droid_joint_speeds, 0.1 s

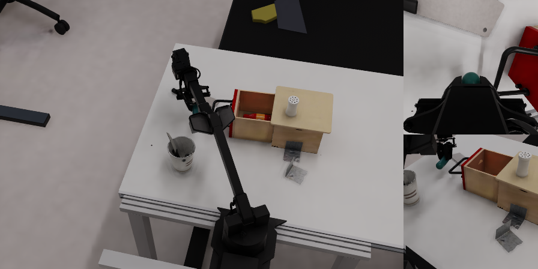R joints 31 66 -68 -3 116 28, 376 202 61, -33 -29 -90, 8 -96 28, 24. Camera -529 -17 1118, 60 13 -79, 21 -98 -1

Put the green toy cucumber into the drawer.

[0.00, -0.01, 0.03, 0.00, -0.02, 0.00, 1.00]
